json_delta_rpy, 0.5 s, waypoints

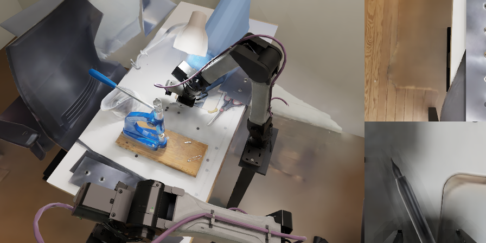R 345 -314 20, 39 -15 -91, 8 -98 20, 31. L 270 278 323, 49 2 -87, 3 -100 0, 90. Camera 53 369 977, 22 -51 -83, -92 -39 0

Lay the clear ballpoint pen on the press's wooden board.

{"right": {"position": {"x": -2.4, "y": 1.0, "z": -8.3}, "rotation": {"roll": 0.0, "pitch": 0.0, "yaw": -0.2}, "grip": 0.36}, "left": {"position": {"x": -0.1, "y": 0.0, "z": 0.1}}}
